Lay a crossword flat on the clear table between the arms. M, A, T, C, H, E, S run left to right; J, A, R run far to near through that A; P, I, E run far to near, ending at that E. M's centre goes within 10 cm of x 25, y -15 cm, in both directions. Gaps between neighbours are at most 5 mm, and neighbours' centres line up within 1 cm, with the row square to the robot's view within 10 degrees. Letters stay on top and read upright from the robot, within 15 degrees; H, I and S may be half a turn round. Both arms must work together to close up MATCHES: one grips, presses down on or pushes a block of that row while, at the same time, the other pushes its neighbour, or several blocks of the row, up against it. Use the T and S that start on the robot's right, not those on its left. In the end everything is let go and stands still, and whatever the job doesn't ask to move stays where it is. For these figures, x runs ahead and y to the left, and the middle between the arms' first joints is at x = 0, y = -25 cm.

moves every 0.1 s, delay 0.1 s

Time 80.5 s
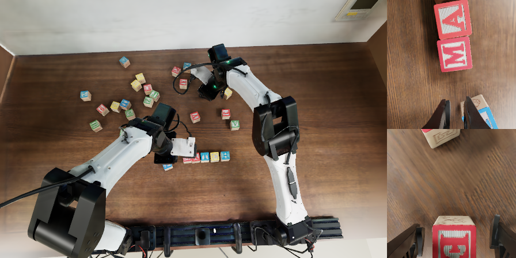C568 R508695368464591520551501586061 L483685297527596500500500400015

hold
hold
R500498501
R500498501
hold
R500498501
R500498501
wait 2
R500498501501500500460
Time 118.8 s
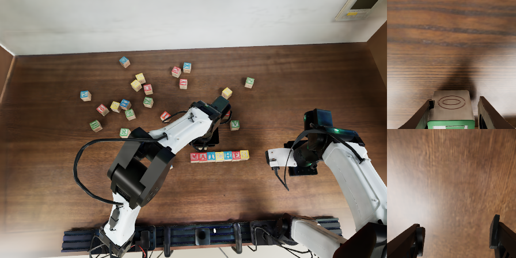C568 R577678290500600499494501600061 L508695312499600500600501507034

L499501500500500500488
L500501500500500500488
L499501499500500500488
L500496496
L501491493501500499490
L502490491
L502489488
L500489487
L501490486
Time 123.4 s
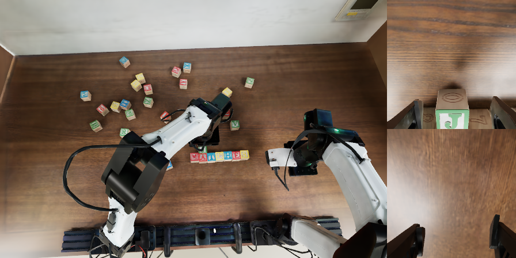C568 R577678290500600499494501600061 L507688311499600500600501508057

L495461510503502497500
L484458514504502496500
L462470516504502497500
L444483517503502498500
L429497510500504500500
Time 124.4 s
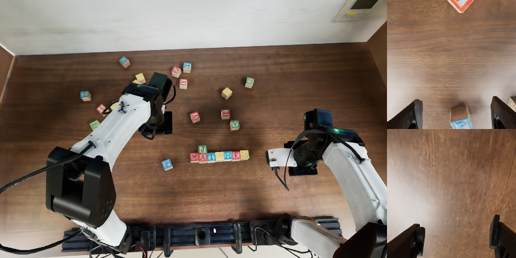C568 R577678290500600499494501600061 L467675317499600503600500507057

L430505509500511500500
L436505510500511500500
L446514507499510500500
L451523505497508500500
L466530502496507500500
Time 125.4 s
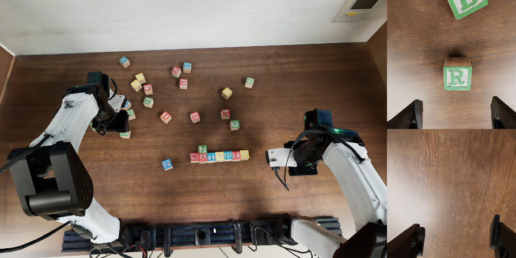C568 R577678290500600499494501600061 L433680321498600504600502496057

L502519495495502499500
L502518495495502499500
L502518496495502499500
L501517496495501499500
L501517496495501498500
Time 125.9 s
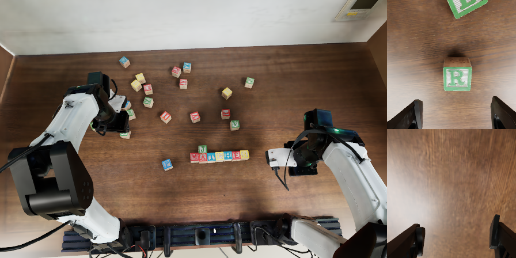C568 R577678290500600499494501600061 L433680321498600504600502495057

L501517496495501498500
L501517496495501498500
L501514497496501499500
L501508498
L501503499
L501502499
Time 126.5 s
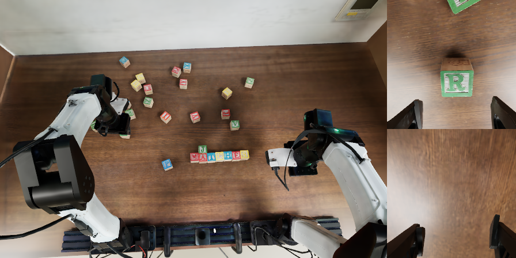C568 R577678290500600499494501600061 L433684320499600500600501494057

hold
hold
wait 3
L501505501
L501509502501501500500
L501514501
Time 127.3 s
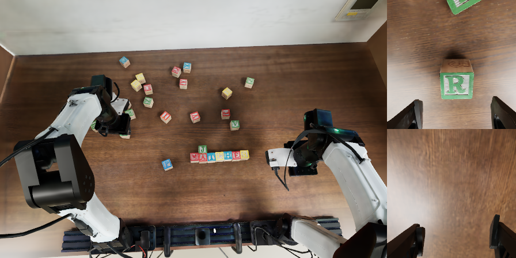C568 R577678290500600499494501600061 L433686320499600500600501493057

L501516499
L501516499
L501516498
L501512498
L501509497
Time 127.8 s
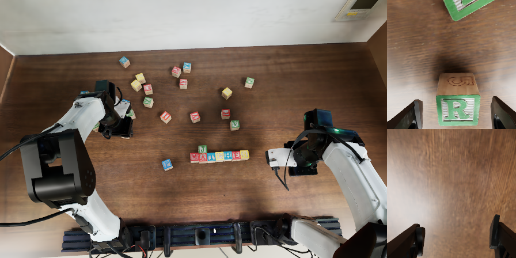C568 R577678290500600499494501600061 L433693320499600500600501493057

L501504499
hold
hold
hold
hold
L500500501499500500460
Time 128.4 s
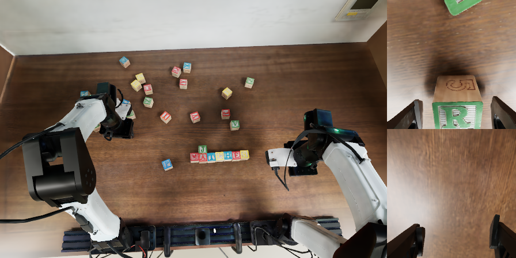C568 R577678290500600499494501600061 L433694320499600500600501493057

L500500500499500500460
L500499501500500500481
L500499501500500500488
L500499501500500500488
L500499501500500500488
L500488503501500500490
L500478505502500500490
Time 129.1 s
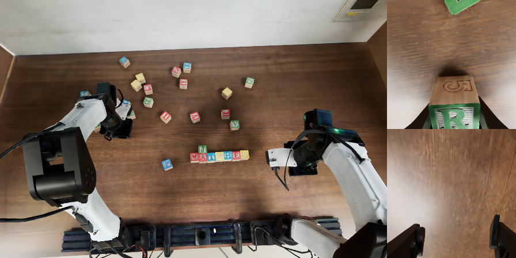C568 R577678290500600499494501600061 L433695320499600499600501493031

L499467509504500500490
L499457513507500501490
L505450511509499501490
L511445508510499501490
L530454498509497501490
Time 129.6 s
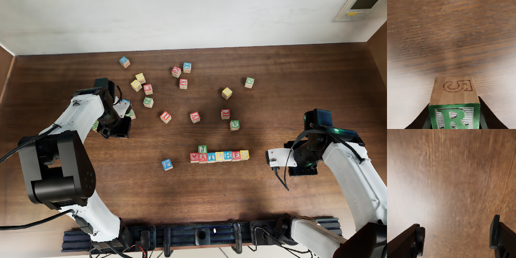C568 R577678290500600499494501600061 L433688318499600495600500492031

L545465488508495500490
L558479477505494500490
L562490466502492499490
L564495464502490499490
L565494464502488499490
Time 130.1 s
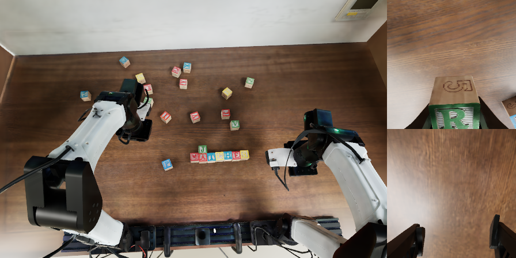C568 R577678290500600499494501600061 L456679310499600499599501489031

L566492468504487498490
L566491469504486498490
L566492470503486498490
L567493471503485498490
L563495476503485498490
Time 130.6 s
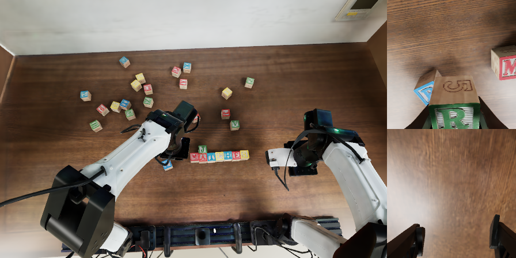C568 R577678290500600499494501600061 L483679297499600499600501492031

L561498482503486498490
L548508486502487498490
L538517488502488498490
L521521494501489499490
L509522496500491500490
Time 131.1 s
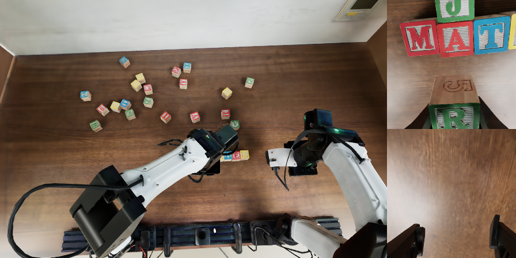C568 R577678290500600499494501600061 L508683286500600500600500500031

L499516498500493501490
L495512497499495502490
L495506497500497502490
L496504499
L497503499
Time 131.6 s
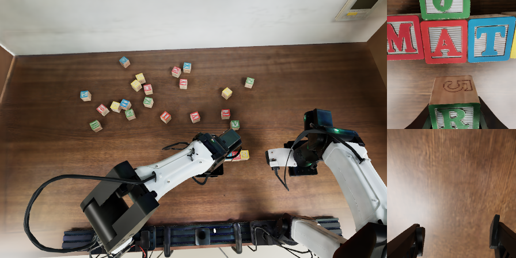C568 R577678290500600499494501600061 L509688285499600499600501505031

L497503499
L497503499
L497503499
L497502499
L498501500
hold
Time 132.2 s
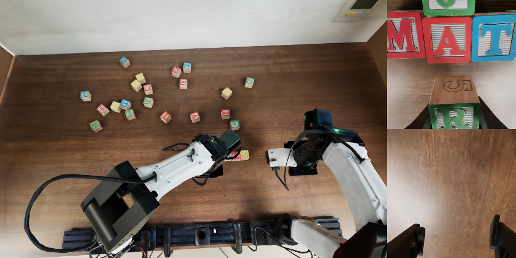C568 R577678290500600499494501600061 L509689285499600499600501506031

hold
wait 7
L499501504
L498504507500499499490
L497508509
L495512510
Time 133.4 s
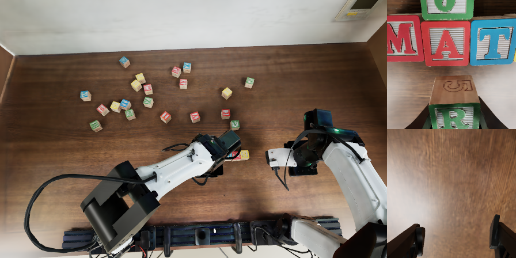C568 R577678290500600499494501600061 L509689286500600501600500507031

L493514509
L493514507
L494511505
L495509504
L496507502
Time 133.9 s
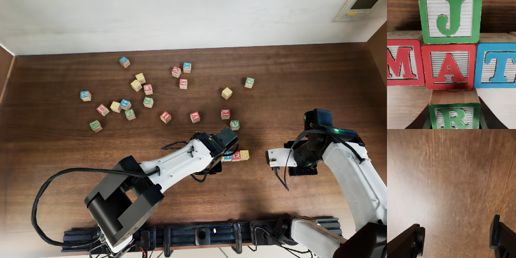C568 R577678290500600499494501600061 L509692288500600501600500508031

L497506501
L497505500
L498505500
L498505500
L498505500
L498505500
L498505500
L498504500
L499502501
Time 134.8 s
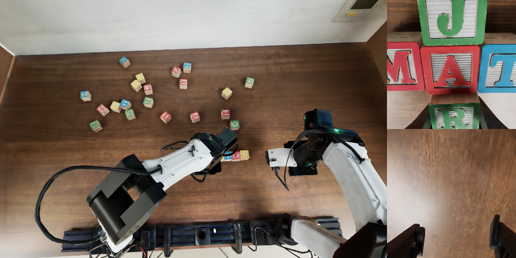C568 R577678290500600499494501600061 L508694288499600500600501508031

hold
hold
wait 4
L500499501
L500499502
L500499503
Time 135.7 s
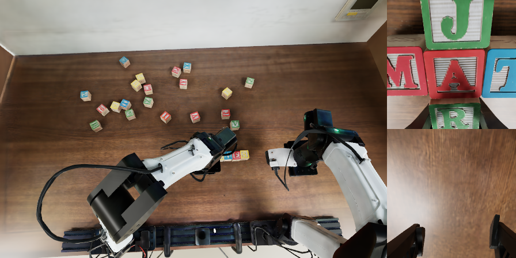C568 R577678290500600499494501600061 L508694289499600500600501507031

L501499502
L502499502
L502498502
L502498502
L502498502
L502498502
L502498502
L502498502
L502498502
L502498502
L502498501
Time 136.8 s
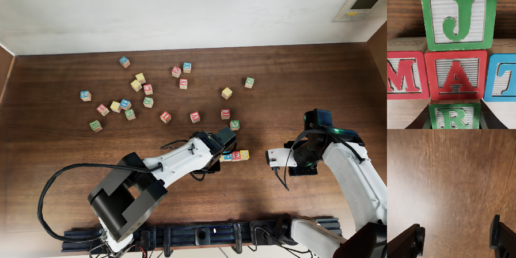C568 R577678290500600499494501600061 L508694289499600500600501507031

hold
hold
hold
hold
L500500500500501500528
L500500500500501500528
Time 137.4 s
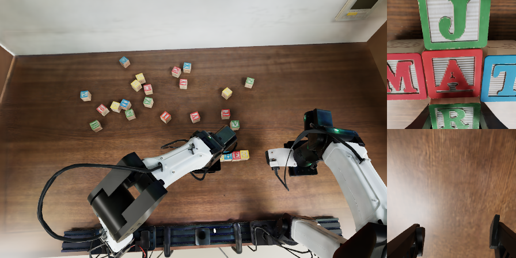C568 R577678290500600499494501600061 L508694289499600500600501507035

L500500500500501500517
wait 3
L501497496
L502493493501500499500
L502489488
L500484485
L501477487
L501473491502499498500
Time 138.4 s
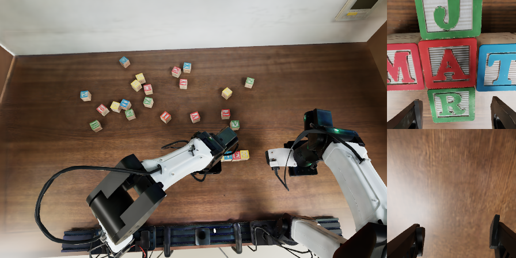C568 R577678290500600499494501600061 L508692288499600500600501506057

L501469497503499498500
L504462502503500497500
L498456515504505496500
L491455527505510495500
L477469542504516496500
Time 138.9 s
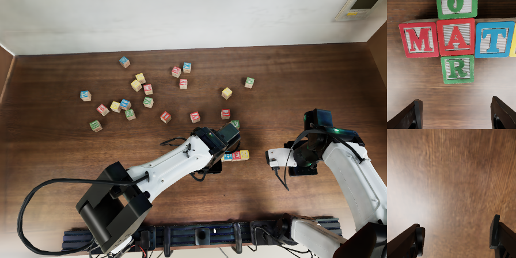C568 R577678290500600499494501600061 L507682288498600499600502504057

L468482552504521498500
L461493558502526499500
L458501560500530501500
L455506560499533502500
L455504560499534502500
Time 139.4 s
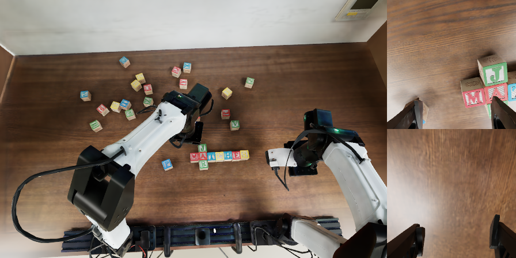C568 R577678290500600499494501600061 L492676312501600502599500484057

L460501556500533501500
L465501553501531501500
L469507545501528501500
L471512541501525501500
L478519526499520501500
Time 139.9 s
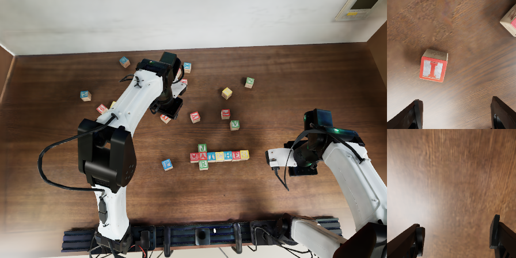C568 R577678290500600499494501600061 L475677336500600502588501453057

L485524515499516501500
L496521503498512501500
L502516499499509501500
L504510496499506501500
L505509495498505501500
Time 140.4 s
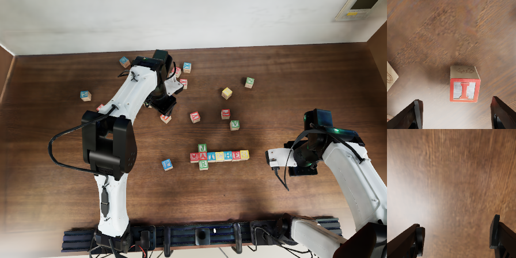C568 R577678290500600499494501600061 L470683341500600501580501440057

L505509493498503501500
L504508494498502501500
L504508493498502501500
L504508493498502501500
L504508494498502501500
L504508493
L504508493
L503508494
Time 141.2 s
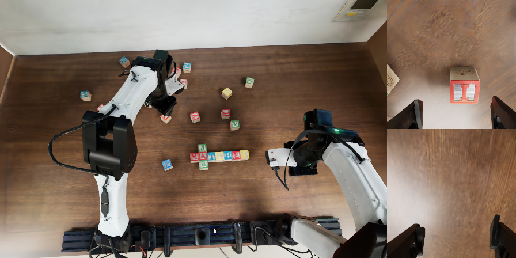C568 R577678290500600499494501600061 L471683341500600501578501438057

L501506496
L500504498
L499503498
L499502499
hold
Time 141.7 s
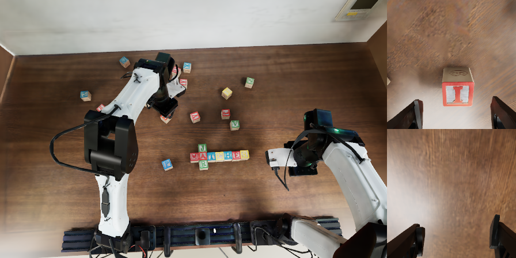C568 R577678290500600499494501600061 L471685340499600500578500437057

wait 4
L502504500
L503509501500502500500
L502515500
L501518498
L500517497
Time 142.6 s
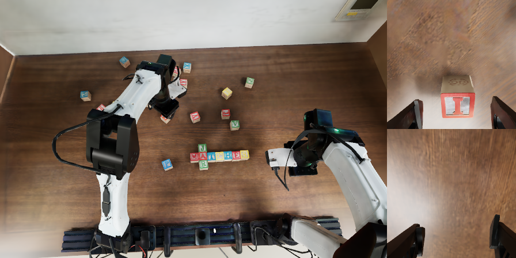C568 R577678290500600499494501600061 L472688340500600501577501436057

L500515497
L500511498
L500509498
L500505498
L500502499
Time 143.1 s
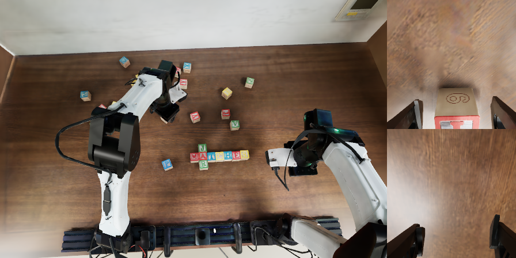C568 R577678290500600499494501600061 L472694340500600500577500436057

hold
hold
hold
L500500500500500500460
L500500500500500500460
L500500500500500500482
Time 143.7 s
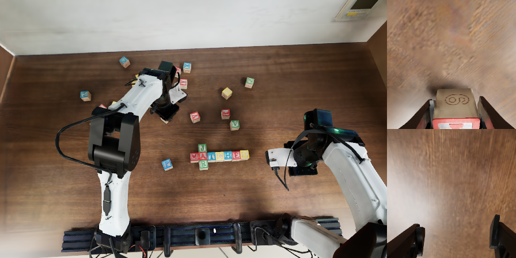C568 R577678290500600499494501600061 L472695339499600500577500436033

L500500500500500500488
L500500500500500500488
L500499500500500500488
L501489501501500500490
L501478503502500499490
L502465504503497499490
L504451507505494498490
L513442507508490498490
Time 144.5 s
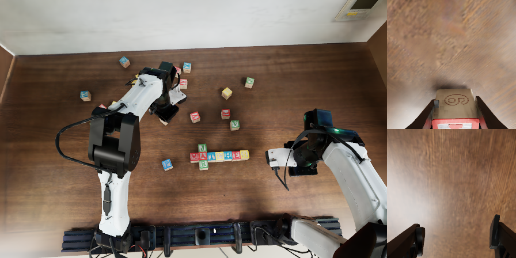C568 R577678290500600499494501600061 L472693337498600495577498436030

L522437503510485497490
L537444492510481497490
L547454483510477497490
L555467471507473497490
L555479461504469498490
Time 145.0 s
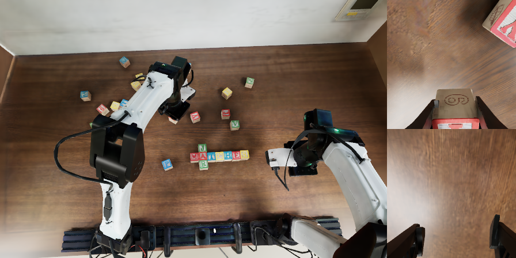C568 R577678290500600499494501600061 L484681332499600499585501448030

L556484460503467497490
L557483461503465497490
L554481467504466496490
L551482472504467496490
L544486478504470496490
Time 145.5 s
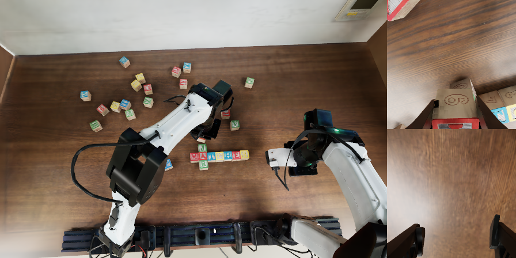C568 R577678290500600499494501600061 L509682314497600498597502475030

L540490483504473496490
L530496489503477496490
L522503494503481497490
L511505498501486498490
L502507498499490500490
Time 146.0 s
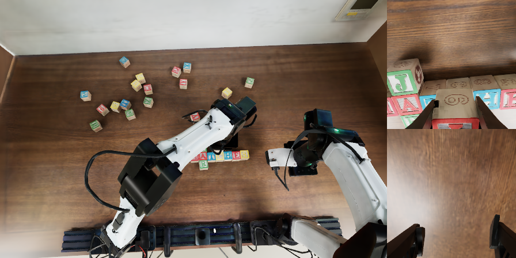C568 R577678290500600499494501600061 L521682306499600500600501499030

L499504498499493501490
L499503499499495500490
L499501499500496500490
hold
hold
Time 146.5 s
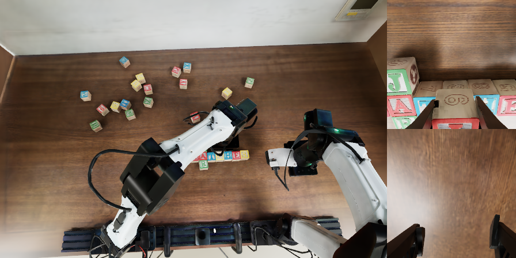C568 R577678290500600499494501600061 L522684305499600500600501505030

hold
hold
hold
L500498500
L500498501
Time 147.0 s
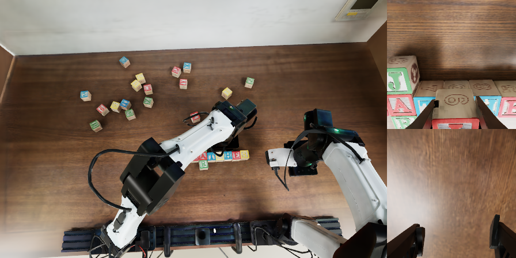C568 R577678290500600499494501600061 L521684305498600499600502507030

L506496503
L512495505
L528495511
L542497517
L544502519
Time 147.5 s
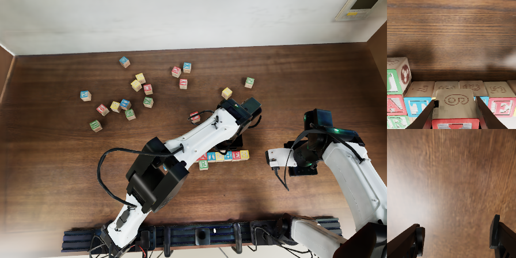C568 R577678290500600499494501600061 L526684307498600499600502507030

L539506517502500498490
L524509512502499497490
L513511508502499497490
L505510502502499497490
L501512497
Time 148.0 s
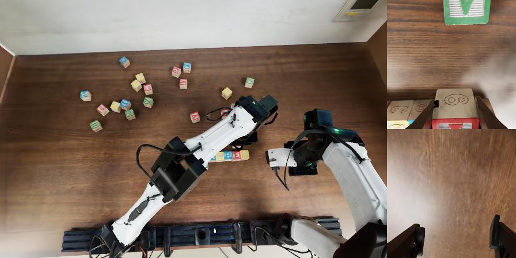C568 R577678290500600499494501600061 L538687312501600502600499507030

L497510491
L501500493
L502495496501500499490
L502491497
L502491500501500498490
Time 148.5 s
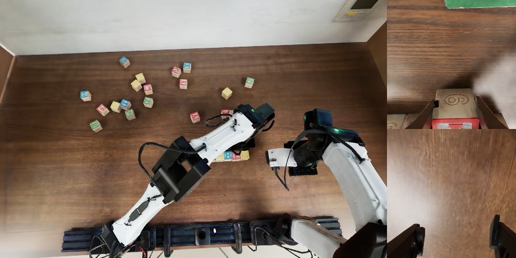C568 R577678290500600499494501600061 L537695308499600500600501507030

L500494500500500499490
L500496500
L500498500500501500490
L500498500
L500498500
L500498500
L500498500
L500497500
L500498500
L500497500
L500497500
L500498500
L500498500
L501498500
L500498500
L500498500
L501498501500500499528
L500498500500500499528
L500498500500500499518
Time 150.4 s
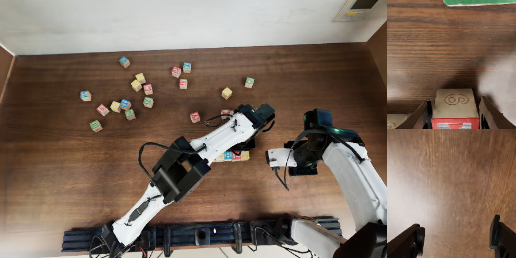C568 R577678290500600499494501600061 L537695308499600500600501507048

L500498500
L500498500
L500497500
L499495507
L499492513501498499500
L500487519
